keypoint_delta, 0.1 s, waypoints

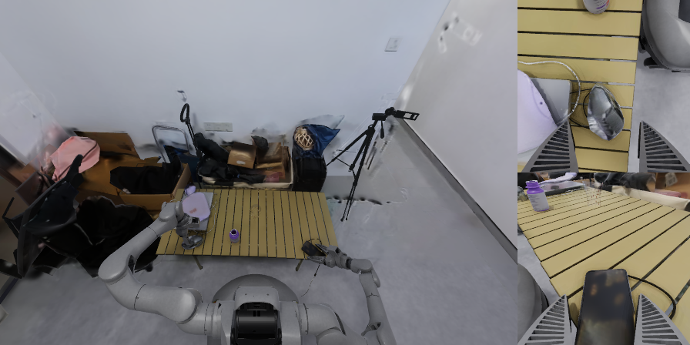R 375 1320 524, -61 61 51, 65 2 76, 98. L -395 1198 570, 0 100 7, 5 7 -100, 96. Camera 1340, 1 74 67, 100 -2 0

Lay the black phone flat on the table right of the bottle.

R500501504506502508494500494 L502500499497500496497498505
